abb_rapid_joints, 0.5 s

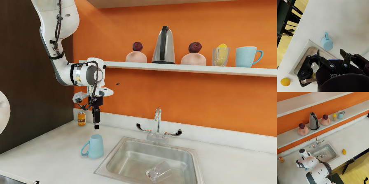R joints 5 9 -1 -136 -2 144 55, 506 32 275, 0 0 -100, 79 61 0, 84. Camera -90 -349 576, 95 25 -16, 27 -96 5
MoveAbsJ [5.0,8.7,-1.5,-135.8,-1.8,144.3,55.0], vmax, fine, tool0;
g_MoveTo 84.2;

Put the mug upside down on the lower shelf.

MoveAbsJ [5.1,16.9,-1.5,-135.3,-1.8,151.9,55.2], vmax, fine, tool0;
g_MoveTo 84.4;
